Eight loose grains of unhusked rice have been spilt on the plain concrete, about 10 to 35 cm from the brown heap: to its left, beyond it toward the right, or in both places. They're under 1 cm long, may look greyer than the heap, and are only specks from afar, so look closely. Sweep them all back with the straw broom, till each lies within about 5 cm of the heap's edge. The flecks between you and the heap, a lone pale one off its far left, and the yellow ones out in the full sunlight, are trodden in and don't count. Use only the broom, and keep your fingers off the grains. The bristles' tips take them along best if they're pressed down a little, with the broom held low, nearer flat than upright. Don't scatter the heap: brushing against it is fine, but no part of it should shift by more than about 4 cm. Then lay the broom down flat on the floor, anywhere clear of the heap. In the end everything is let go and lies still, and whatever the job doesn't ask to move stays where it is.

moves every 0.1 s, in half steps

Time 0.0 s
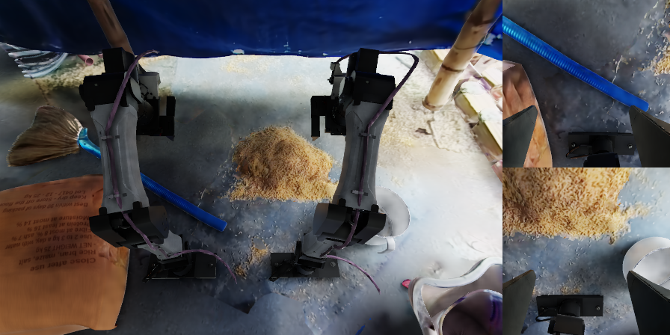C558 R547640364500585553600505493087 L434641365497589545600501505087

R509500505504498501500 L490506504502496502500
R518502511506496501500 L483510509504492501500
R537504524515490504500 L463524519509484505500
R549504536523484506500 L443532522513474506500
R556506541528478507500 L430536518514468508494
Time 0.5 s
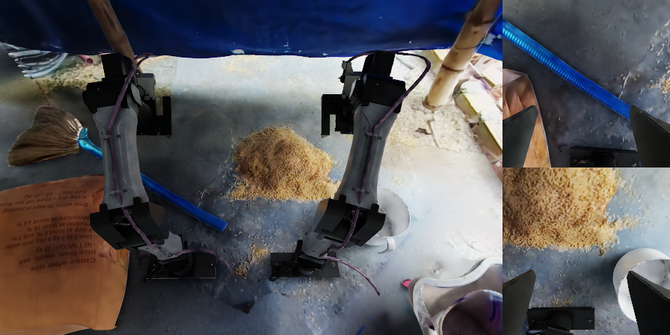C558 R556642368500581559600505493087 L428647370492587549599502512086

R554506542530472509500 L427534514516466509494
R543504539528470509500 L435526511515468507500
R542506544528470509500 L435528511514466508500
R545508551528468511500 L433528513515466507500
R545510549528470511500 L435528513515466507500
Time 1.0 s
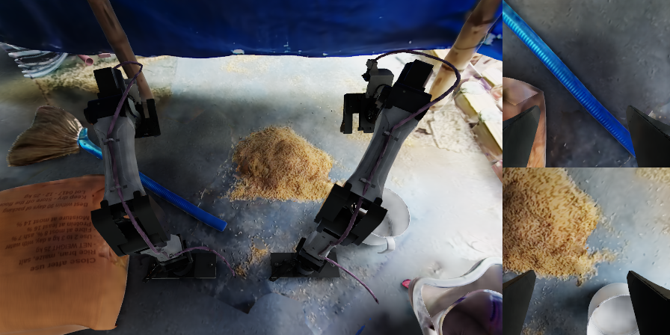C558 R569642374492570571600508503087 L415654376479581555595506529081

R547510551530470511500 L433530511515464507493
R547506551532470511500 L431530514515464507493
R543504547530472511500 L433528511514466508500
R545502551532470511500 L431534514513464506500
R552492554538470508500 L428542516513464506500
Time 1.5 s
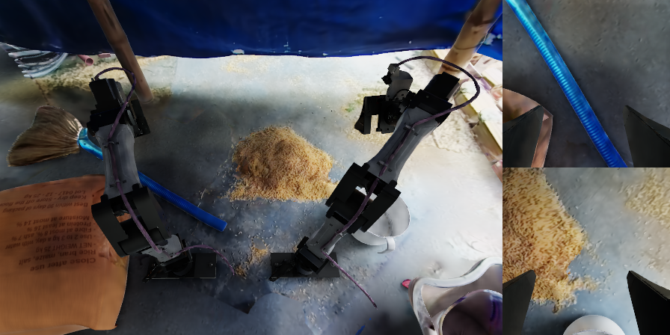C558 R584647383478557580598513517087 L400660383461571559586506550075

R552482554539472505500 L432550516511464504500
R552480552540474507500 L431554514509464503493
R552480552542474507500 L428550516511462504493
R551480550539474505500 L429546514511464504500
R544482543536476506500 L429550512511464504500
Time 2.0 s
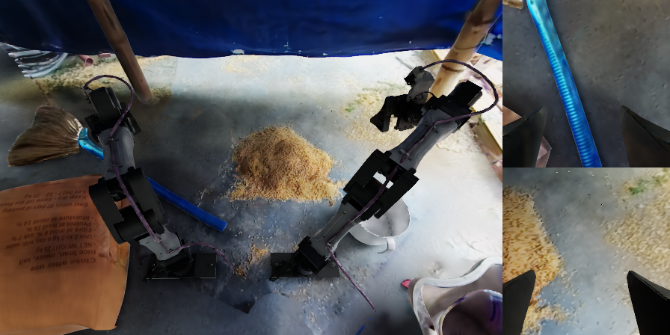C558 R597649390468541586595513529087 L388668388448564557576504565068

R537480540533478504500 L429548512511464504500
R532480533531480505500 L433548511509464505500
R520478525525484502500 L452538502504472501500
R513480518521486503500 L459532499504476501495
R507478515518488501500 L459522499509478503495
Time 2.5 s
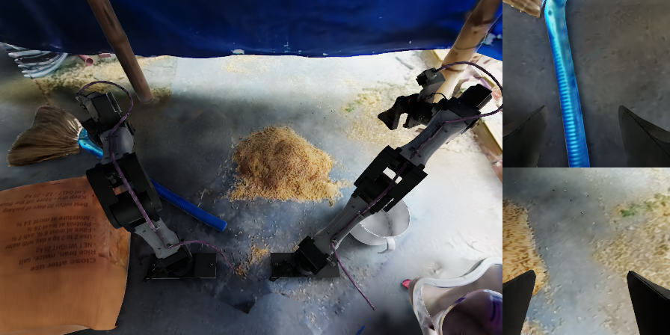C558 R604649395460529587592510538087 L377675393436557551563502577065

R506482511514490502500 L460524501507478503500
R506488509513492502500 L467528496504482501500
R506490509511494502500 L471524497502484502500
R505490507511494502500 L475516494504486501500
R505490507511494502500 L475516496502486500500
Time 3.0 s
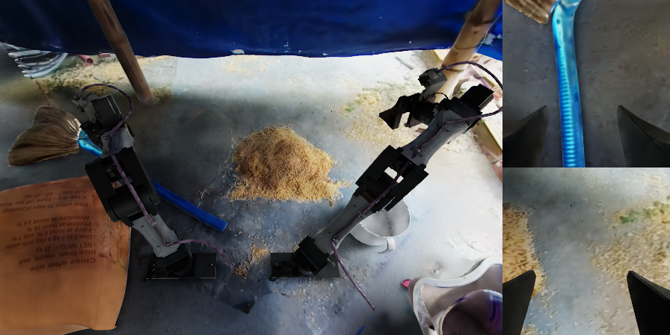C558 R605649396458526587591510541087 L373679394431554548557500582064

R505488505509496503500 L475516496504486499500
R505488505508496501500 L475514498504486501500
R503486506508496501500 L476506500507488503500
R503488506508496501500 L479504497504490501500
R503492504506496501500 L485504494502492500500
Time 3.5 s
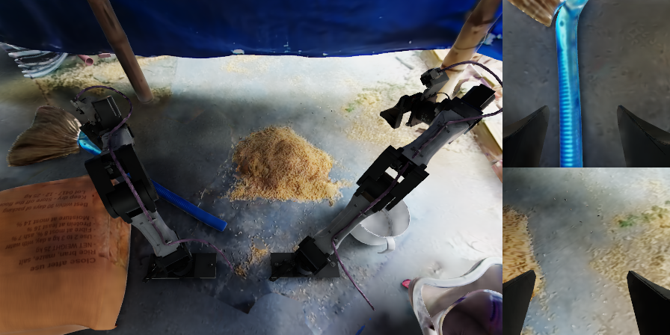C558 R605648397457524587590509542087 L371681395429553546554499584064

R500496502 L487504494500492500500
L487500494502494500500
L487500496502494500500
L489500496
L491498497
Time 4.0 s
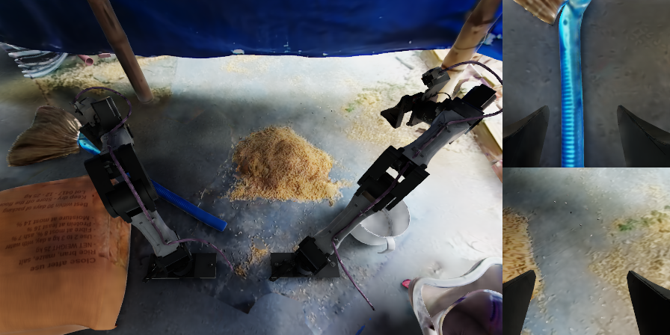C558 R606648397456522587590508543087 L370681394429554545553499585064

L494496499
L494496501
L496496501
L498496502
L498494502
L499494504
L499492504
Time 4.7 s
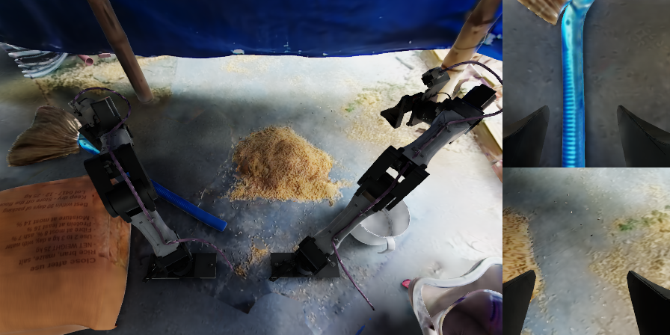C558 R606647397456522587590508543087 L369681394428554544551499586064

L500494502
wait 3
L503510495496500499500
L507520493491500497500
L513544484483500495500
L520566476474498490500
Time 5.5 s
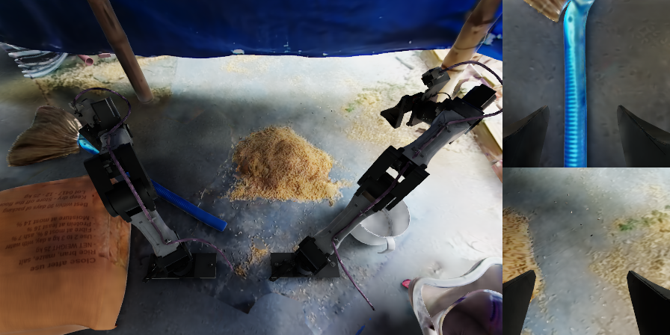C558 R606647397456522587590509543087 L369684392428556541551501586064

L527586469469498487500
L529592467467498487500
L528576475474500490500
L528576475476500492500
L526576475478500492500
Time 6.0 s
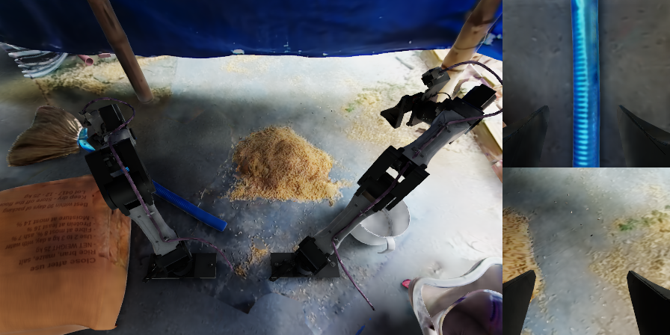C558 R606647397456522587590509543087 L371696388431566530549512586064

L526572475480500491500
L522570476485502493500
L521562480489502496500
L517558483491502495500
L517548483491502495500
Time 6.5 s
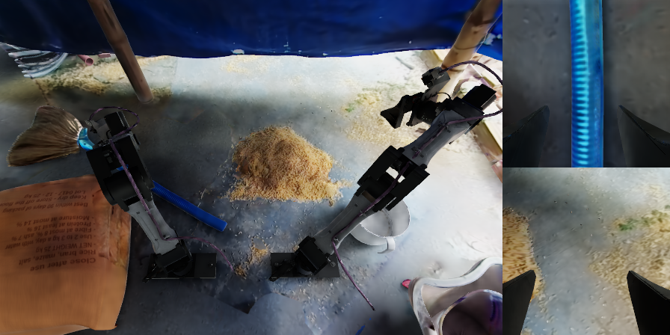C558 R606648397456522587590509543087 L372705386433569527549515586064

L516542485491502495500
L516540485493502497500
L514542485493502497500
L515544481491502497500
L515544483491502495500
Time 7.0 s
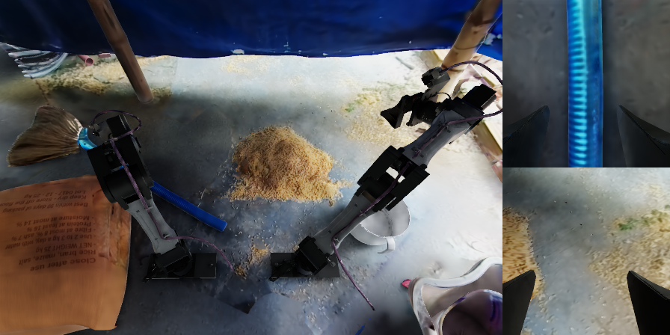C558 R606648397456522587590508543087 L372708386433569527549515586064

L513542482491502495500
L513534484491502497500
L515530483493502497500
L516526485493502497500
L516526485493502497500
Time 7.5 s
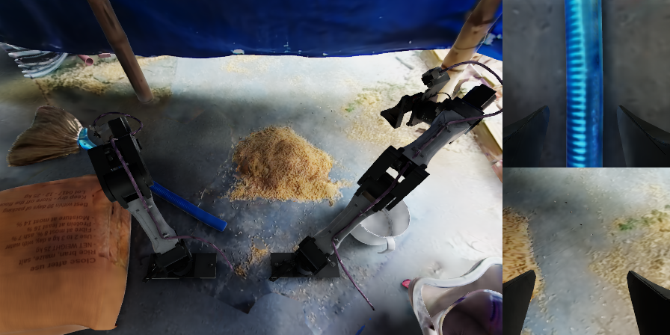C558 R606648397456522587590508543087 L372710386433569527549515586064

L514524485493502497500
L514524485491502497500
L510518488493502497500
L509512492
L505506495
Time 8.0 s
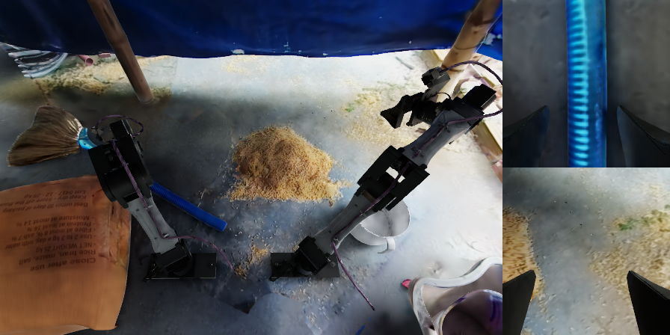C558 R606648397456522587590508543087 L373712384433570525549516585064

L504504499
L504504499
L504502499
L504504499
L504504499
L504504499
L504502499
L504502499
L502502500
L502502500
L502506500500502502494
L500510502503502506494
L498514500506502509493
L495518497506502511500
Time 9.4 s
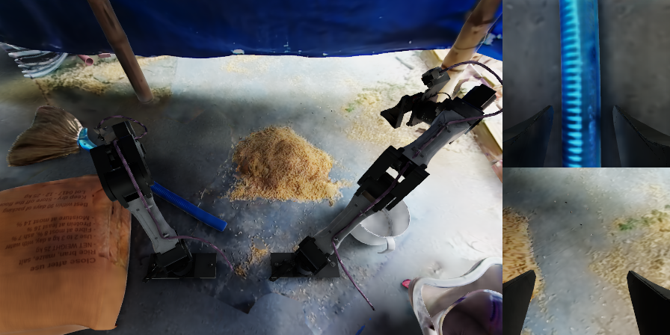C558 R606648397456522587590508543087 L373712386431566530550515585055

L495522493504502511500
L494526491500500510500
L498526488495500505460
L498526486492500501460
L500524486493500497462
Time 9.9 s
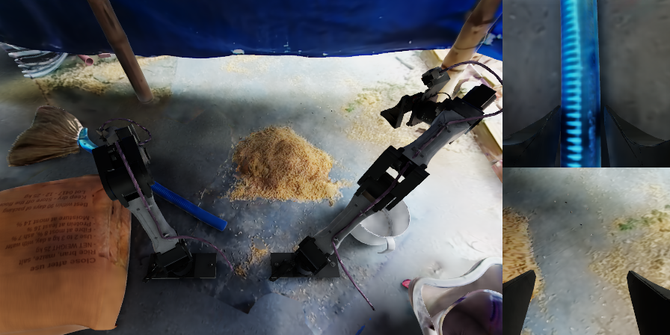C558 R606648397456522587590508543087 L373712386427560533550515585039

L500524488493500497462
L500524488493500497462
L500524488493500497490
L500524488493500497490
L500524488493500497490
L500524488493500497490
L500524488493500497490
L500524488493500497490
L500524488493500497490
L500524488493500497490
L500524488493500497490
L500524488493500497490
L500524488493500497490
L500524488493500497490
L500524488493500497490
L503506491497498492516
L503486495498498488516
L502486498497498484514
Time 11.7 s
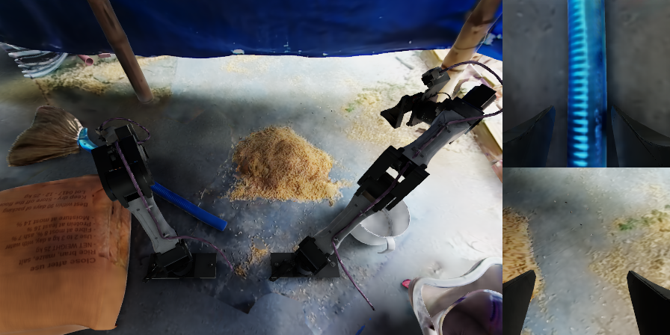C558 R606648397456522587590508543087 L372712385427562529549518586053

L505490507499500480500
L504492511497498472500
L500492512494494466500
L494494515494492463500
L489496520494490463500
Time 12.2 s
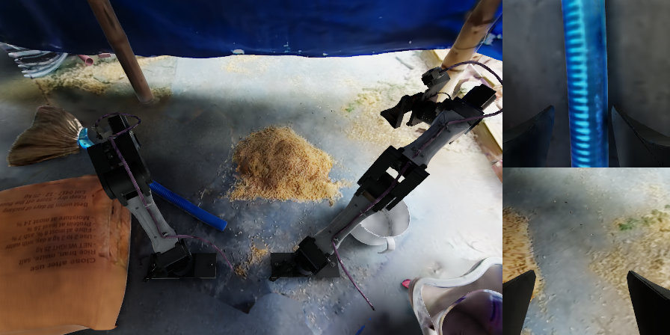C558 R606648397456522587590508543087 L375713383442580517552520583053

L490496522494488463500
L490496522494488463500
L492496522496486462500
L490496522496486464500
L490498524496486464500
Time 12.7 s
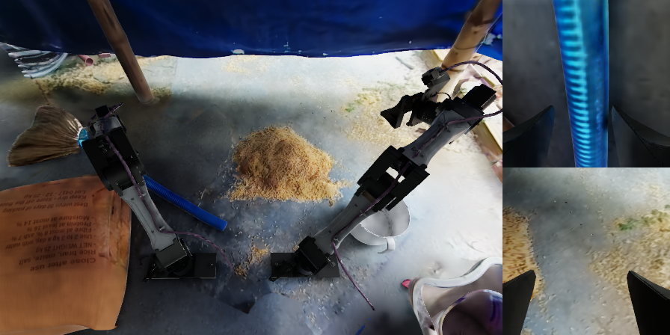C558 R606648397456522587590508543087 L376714382463593500552521583053

L488500524494486465500
L488502524494486466500
L486504523494486466500
L486504523498486474500
L484506525503486481500
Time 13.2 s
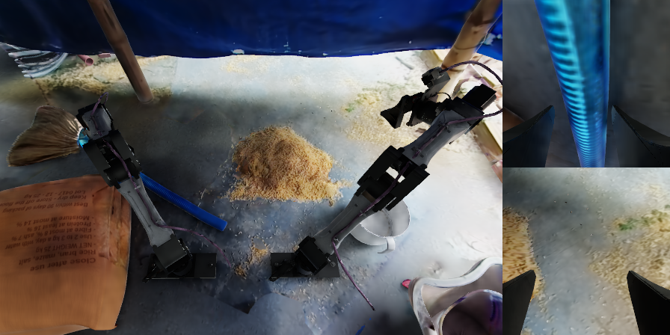C558 R606648397456522587590509543087 L377716381490598482554520582053

L486504523507488491500
L486502523510490498500
L485502521513490502500
L487502518511490502500
L487502516511490502500
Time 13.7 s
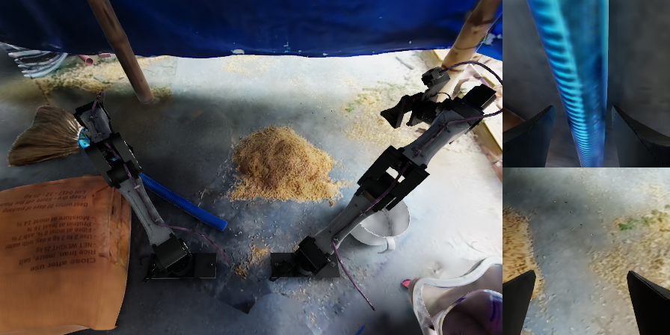C558 R606648397456522587590509543087 L377716382494598482553519582053

L487502516511490502500
L486500515509492503500
L488500512507492503500
L489500508505494503500
L492500501
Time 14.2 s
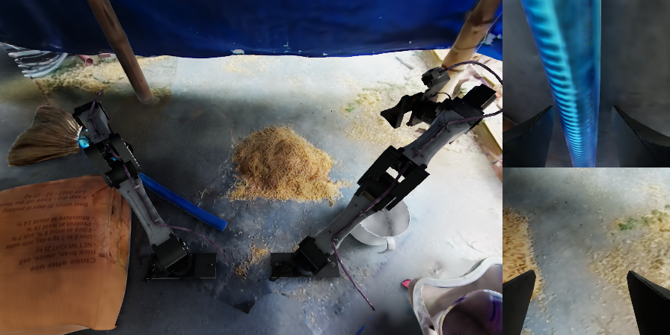C558 R606648397456522587590509543087 L377716384494599485551515585053

L494500501
L494500499
L494500499
L496500499
L496500499
L496500499
L495500497
L497500496
L497500496
L497500496
L497500496
L499500496
L499500496
L499504494
L497506494
L497510492
L497512492
L499512492
L499512492
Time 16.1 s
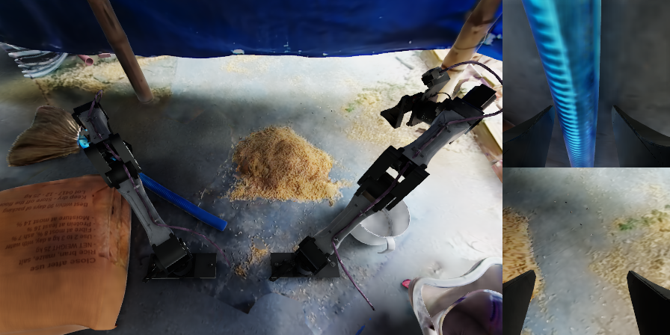C558 R606648397456522587590509543087 L376716384494599487550515586053

L499512492
L499512492
L499512492
L499512492
L499512492
L499512492
L499512492
L499512492
L499512492
L499512492
L499512492
L499504494498500500491
L501496496498500500491
L499498494498500500492
L501502494
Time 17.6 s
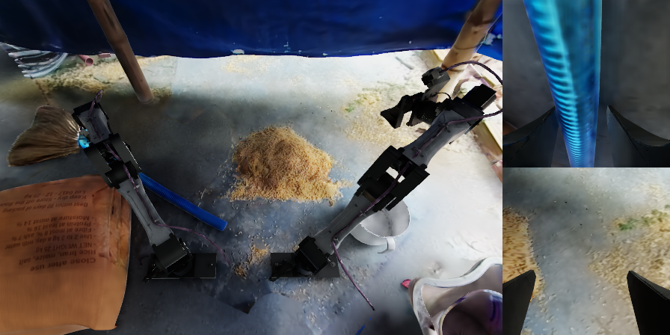C558 R606648397456522587590509543087 L375717385493599487550515586043

L503502493498500498460
L503502493498500498460
L506502497499502496462
L506502497499502496462
L506502497499502496462
L506502497
L506500497
L506500497
L506502497
L506502497
L506502497
L506502497
L506502497
L504502499
L506502497
L504500499
L504502497
L504502499
hold
L504500497501502504490
L502498498503502508490
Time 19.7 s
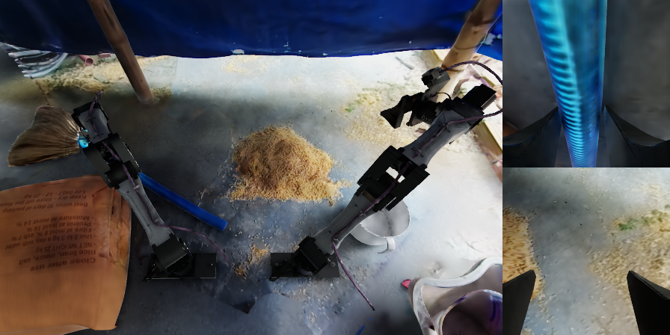C558 R606648397456522587590509543087 L375717384492599488550515586039

L504496497509502517490
L504494497512504524490
L504490497514504534490
L501486496515504540490
L499484494514502544490
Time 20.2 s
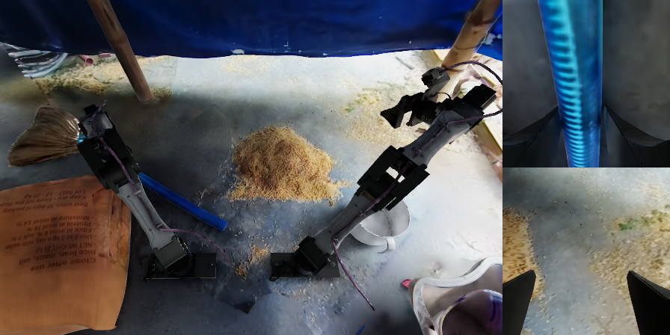C558 R606648397456522587590509543087 L375716385476597504551510586039

L499484494514502544490
L497482494514502544490
L497482494516500546490
L495480495516500546490
L495480495516498546490
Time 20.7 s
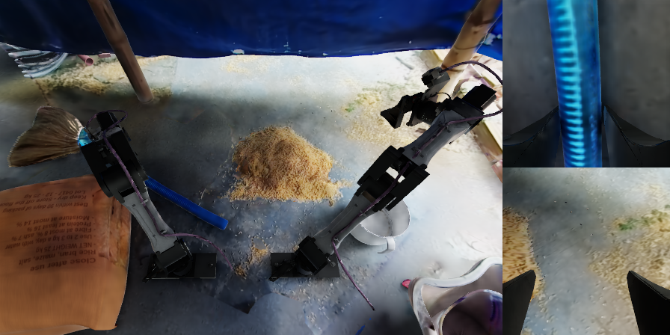C558 R606648397456522587590509543087 L375715385451585521553510585039

L495478495516498544490
L497476492518498544490
L498462490517498542490
L502448487515498540490
L506422485513498538490
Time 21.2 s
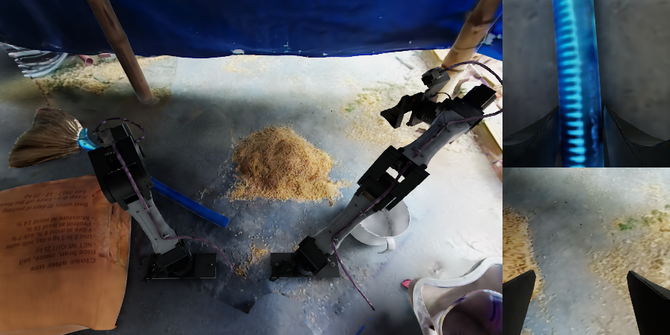C558 R606648397456522587590509543087 L375713384434567534553510584039

L506394487515498540490
L503372495521498541490
L497350509527498542490
L490356522528496536490
L486364525530494531490
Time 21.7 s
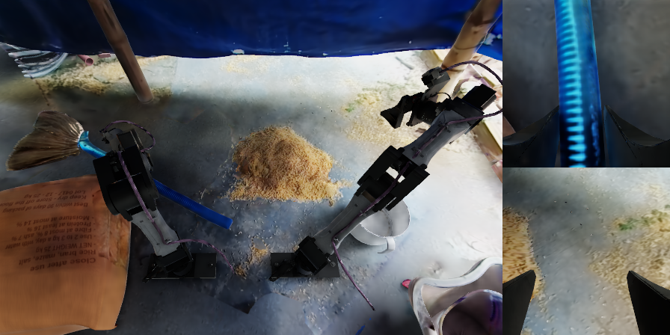C558 R606648397456522587590509543087 L378706380427557538555517582039

L487378520529492527490
L489390518526492524490
L487394520526492520490
L486394525526492520490
L486394527528492520490
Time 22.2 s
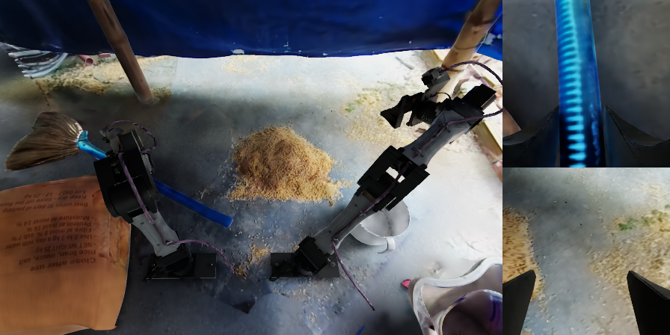C558 R606648397456522587590509543087 L378704379425555538555518582038

L486394527528492520490
L488394526527492518490
L486402525525492516490
L485418521522492512490
L487442518518494509490
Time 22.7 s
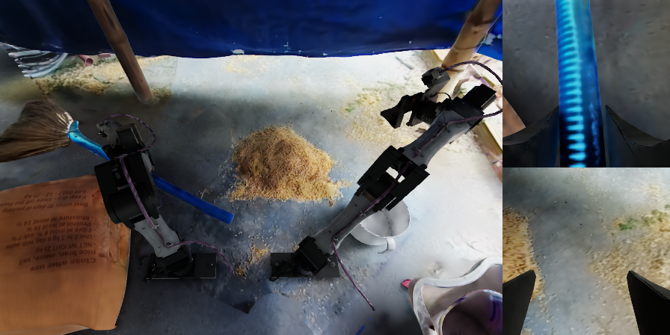C558 R606648397456522587590509543087 L377694381421546540551515584038

L492466514511498504490
L499488508
L503500506
L503502506
L503502504
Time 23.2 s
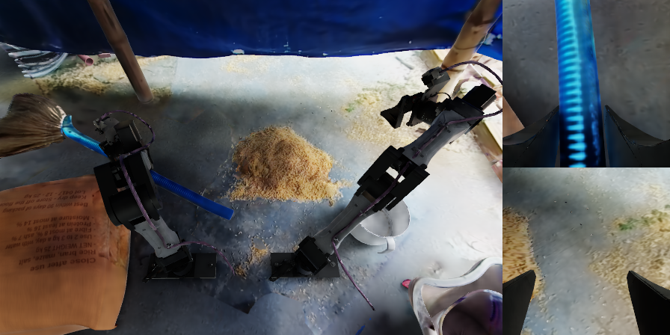C558 R606648397456522587590509543087 L376691382419543540550513586038

L503502504
L503502504
L503502504
hold
hold
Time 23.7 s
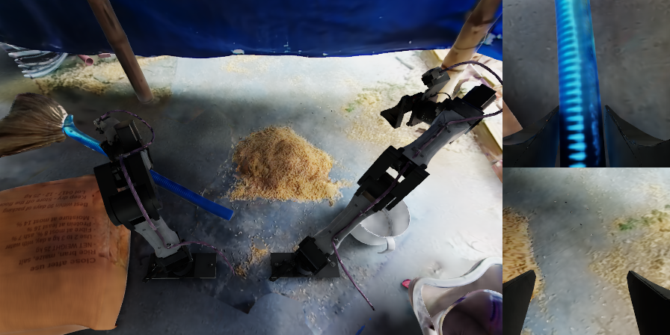C558 R606648397456522587590509543087 L376691383420544541551513585038

hold
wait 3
L510496496
L519488491
L539472481499500496490
L554456471501500496490
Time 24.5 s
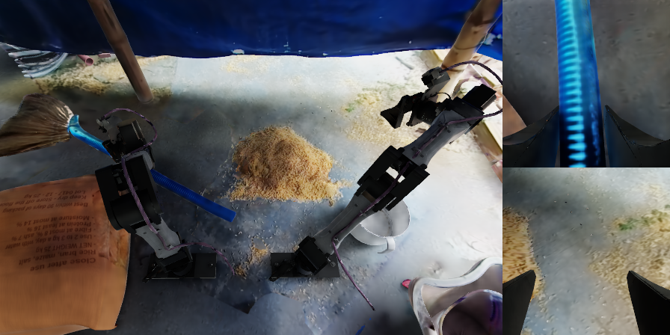C558 R606648397456522587590509543087 L381689382422547542554514583038

L574442459503498495490
L587434451503498495490
L596436443501496492490
L595438441501494492490
L577440454505492493490
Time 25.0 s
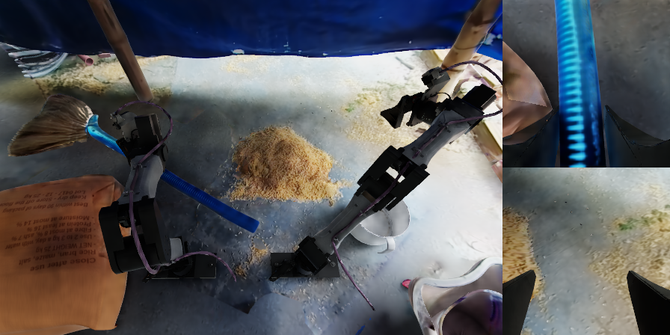C558 R606648397456522587590509543087 L401678373429554544560514579038

L561438467510492496490
L550442471510490498490
L529462477506488501490
L533470478504490501490
L542472475500494502490
